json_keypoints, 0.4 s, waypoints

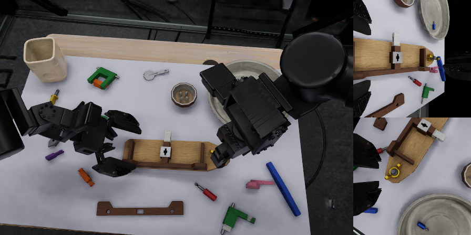R 349 -88 132, 0 0 -100, 53 -85 0, 25. L 368 127 67, -2 -79 -61, -100 2 0, 82. Camera 155 21 759, 41 3 -91, 7 -100 0
{"right": {"points": [348.9, -88.2, 251.7, 337.0, -69.6, 131.7, 360.6, -107.4, 131.8]}, "left": {"points": [370.0, 221.6, 140.3, 316.9, 127.9, 66.8, 418.8, 125.9, 66.4]}}

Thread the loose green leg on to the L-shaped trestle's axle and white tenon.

{"right": {"points": [316.0, -102.7, 236.8, 301.0, -85.7, 116.9, 329.9, -118.5, 116.6]}, "left": {"points": [367.7, 241.4, 179.8, 319.3, 144.2, 107.5, 421.5, 149.3, 104.7]}}
